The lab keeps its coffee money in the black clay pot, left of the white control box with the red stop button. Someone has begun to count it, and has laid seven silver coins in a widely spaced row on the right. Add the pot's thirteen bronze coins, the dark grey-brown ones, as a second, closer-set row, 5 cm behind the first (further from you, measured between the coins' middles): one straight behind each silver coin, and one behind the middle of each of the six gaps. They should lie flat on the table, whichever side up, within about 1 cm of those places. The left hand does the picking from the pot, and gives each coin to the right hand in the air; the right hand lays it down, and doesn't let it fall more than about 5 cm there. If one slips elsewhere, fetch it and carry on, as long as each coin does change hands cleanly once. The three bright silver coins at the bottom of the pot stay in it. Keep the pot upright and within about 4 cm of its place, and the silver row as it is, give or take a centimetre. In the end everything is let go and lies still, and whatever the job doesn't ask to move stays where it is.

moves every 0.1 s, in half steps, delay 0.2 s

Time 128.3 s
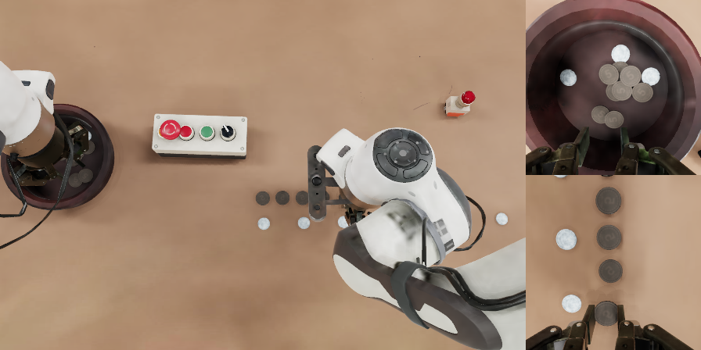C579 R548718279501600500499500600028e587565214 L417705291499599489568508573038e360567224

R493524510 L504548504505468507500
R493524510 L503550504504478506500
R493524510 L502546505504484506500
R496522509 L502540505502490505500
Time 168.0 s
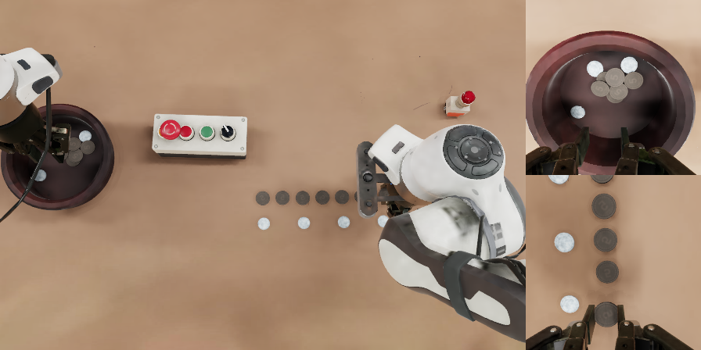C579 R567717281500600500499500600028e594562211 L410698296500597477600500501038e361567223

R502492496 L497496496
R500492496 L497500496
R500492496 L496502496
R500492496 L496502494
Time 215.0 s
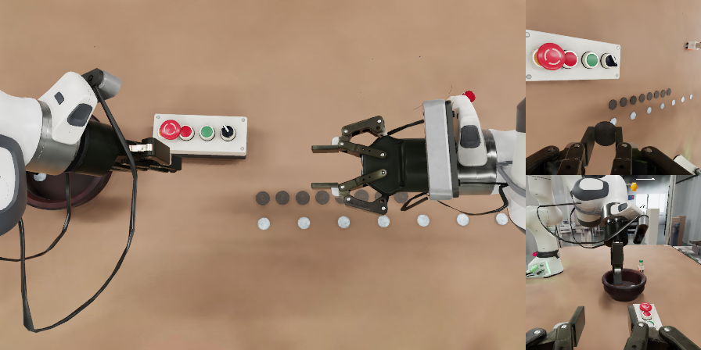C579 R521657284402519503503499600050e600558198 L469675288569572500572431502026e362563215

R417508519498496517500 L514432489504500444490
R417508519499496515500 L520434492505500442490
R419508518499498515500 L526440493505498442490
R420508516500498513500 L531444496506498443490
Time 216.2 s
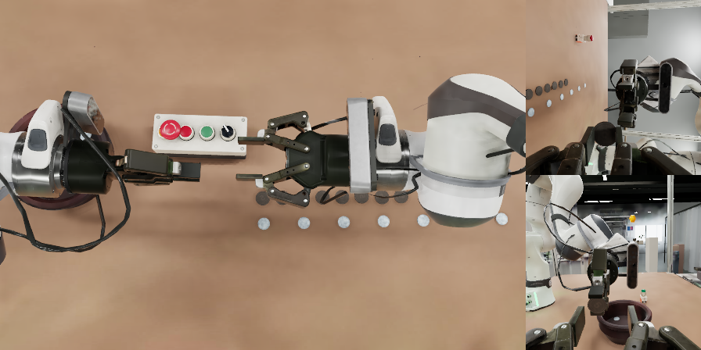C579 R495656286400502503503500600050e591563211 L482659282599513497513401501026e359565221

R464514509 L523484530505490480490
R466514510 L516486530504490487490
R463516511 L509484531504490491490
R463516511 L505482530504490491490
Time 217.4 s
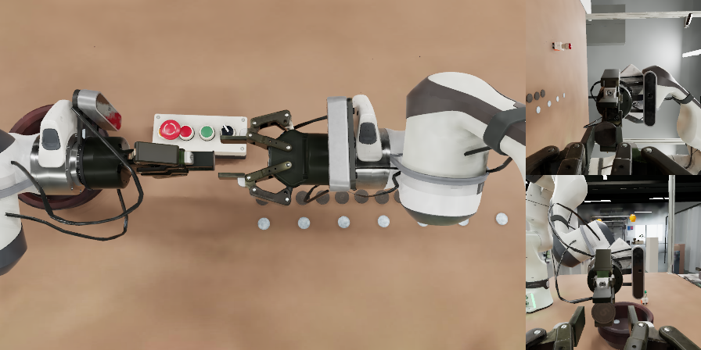C579 R489657287400503503503500600050e589564213 L487657285600500502500400500026e361569227

R496506504
R503502504
R505498503
R506494501
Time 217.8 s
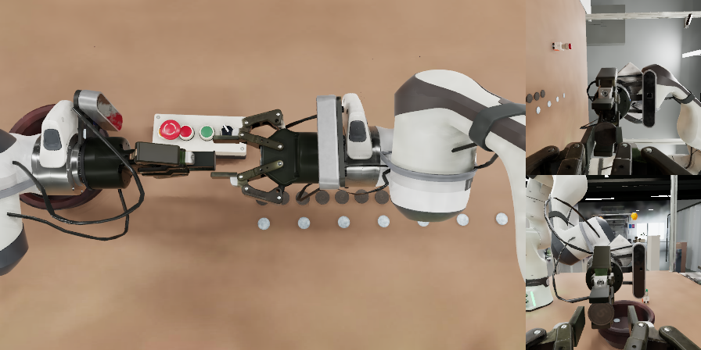C579 R487659287400504502502500600050e588565215 L487657285600500502500400500026e361569228

R504494497
R503494495
R501494494
R501494494
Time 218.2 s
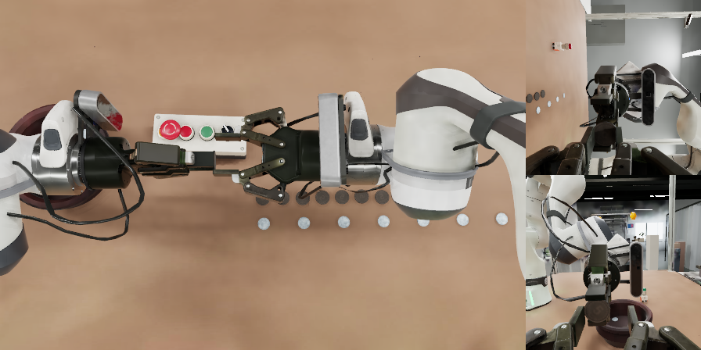C579 R487659288400504503503500600050e588565215 L487657285600500502500400500026e361569228

R503494495
R502494496
R504494497
R503492495
R502492492
R502492487
R501492485
R502492483
R503492481
R504494484
R505496485
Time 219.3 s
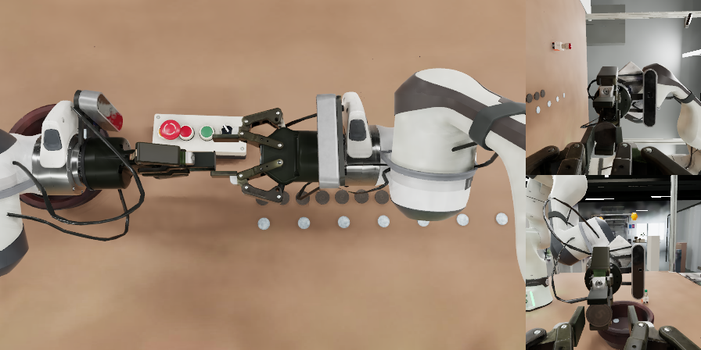C579 R486658287400503502502499600050e587565214 L487657285600500502500400500026e361569228

R506496487
R505498489
R505498489
R504498491
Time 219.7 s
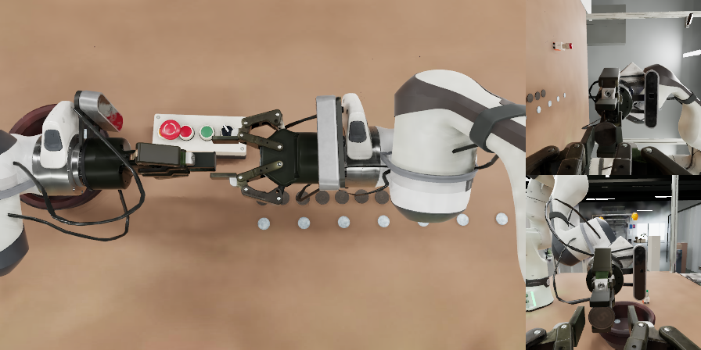C579 R487658287400503502502499600050e588565214 L487657285600500502500400500026e361569228

R504496493
R502498496
hold
hold
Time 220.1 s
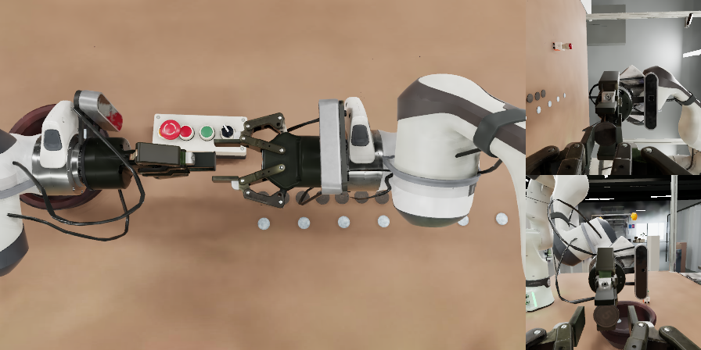C579 R487657285400503502502500600050e588564213 L487657285600500502500400500026e361569228

hold
R496502503
R496502503
R498502504
R498502504
R500502504
R500502504
R500502504500500500460
R500504504500500500460
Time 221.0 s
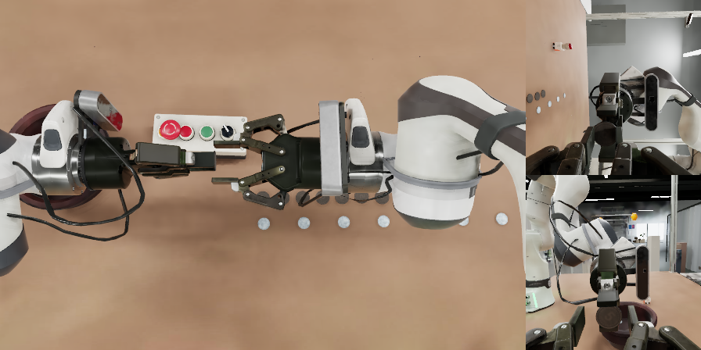C579 R487657285400503502502500600050e588564212 L487657285600500502500400500026e361569228

R498504504500500500460
R498504504500500500467
R497502501500498500472
R497502501500498500472
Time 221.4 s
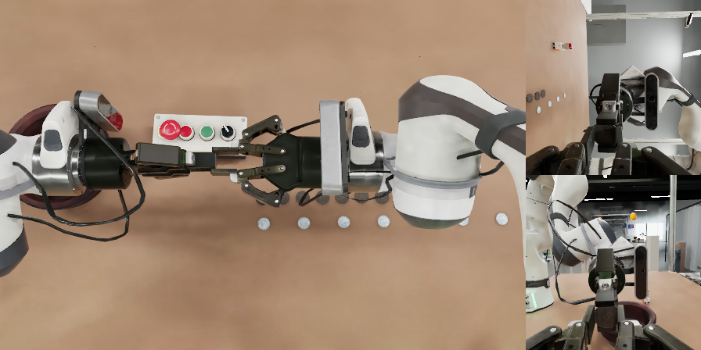C579 R487657285400503503503500600028e588564212 L487657285600500502500400500026e361569227

R497502501500498500472
hold
hold
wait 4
L499500497500502500514
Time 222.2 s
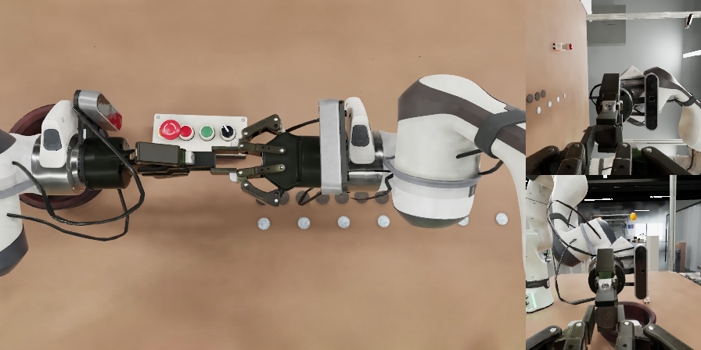C579 R487657286400503503503500600028e588564213 L487657286600500502500400500026e361569227

L499498497500502500512
R531504496502498492490 L472500497499502506512
R563504496501498485490 L445502497500504513507
R579502499500502482490 L430502496500504518500
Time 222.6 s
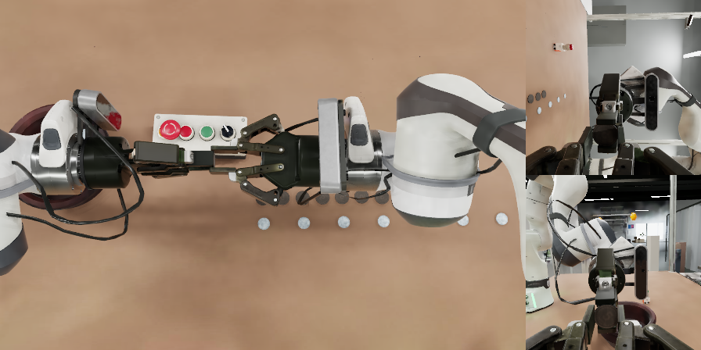C579 R487658285400504502502500600028e589564213 L487657286600500502500400501039e360568226

R597498499500504473490 L417504496499506529500
R606496490499504466490 L411504494500508536500
R598492482501504467490 L420504494500508536500
R600490479502506465490 L422506495500508536500
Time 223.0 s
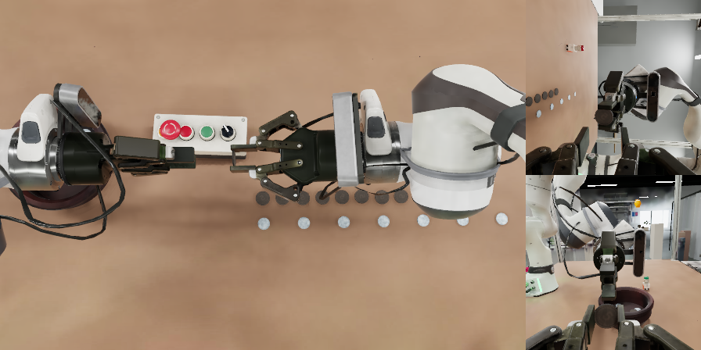C579 R496661287401514500500500600028e591563211 L479658287600509501509400503038e358566222

R605496474500506464490 L422512495499508538500
R603502473499504466490 L424518495499508538500
R606506472499504466490 L424522500499506538500
R606510475501504467490 L423522502499506538500
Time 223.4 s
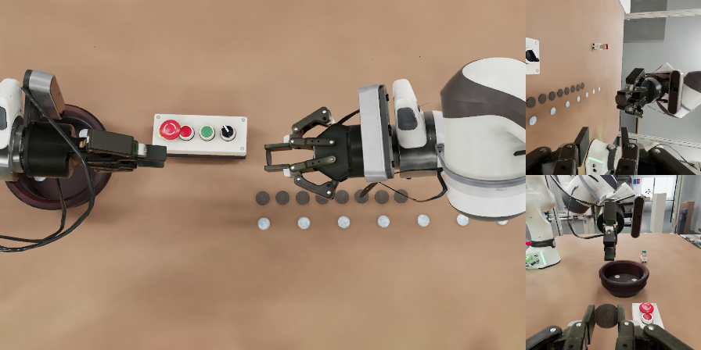C579 R511663287406535500499500600028e596559202 L467658287596529498529404504038e354561213

R606512475501506467490 L423524502497508537500
R605516474501506467490 L422526503497508537500
R606518472501504467490 L423528506497508537500
R604518472501504467490 L423530506499508538500
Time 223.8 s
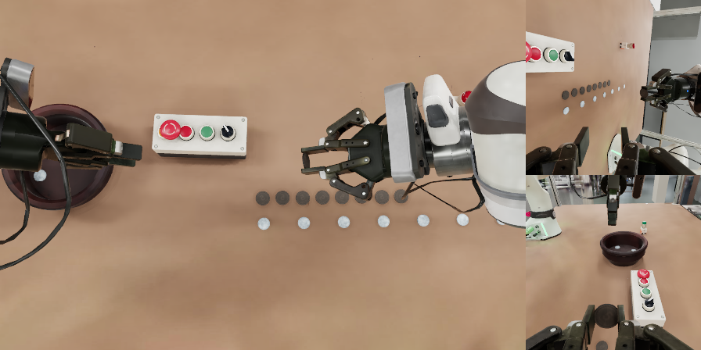C579 R523667287413550500499499600028e599558197 L458660288590544496544410506038e352559208

R604522472500504469490 L426532505499508538500
R601524472500504469490 L428532506499508538500
R599526472500504469490 L428532506499508538500
R572516473500504478490 L446526504500508527500
